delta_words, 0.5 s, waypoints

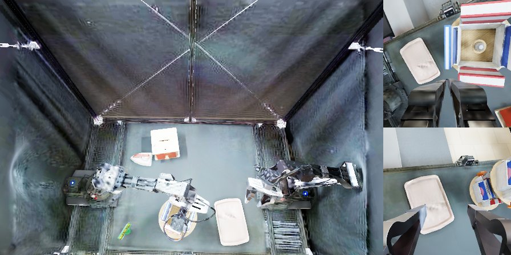R 271 938 118, -38 79 -48, -92 -30 24, 51. L 27 952 104, 16 98 -14, -92 20 35, 0. Camera 1256, 2 90 44, 100 -2 0

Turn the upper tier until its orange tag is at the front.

R right 0 open 1 L down 9 near 2 tipaway 0
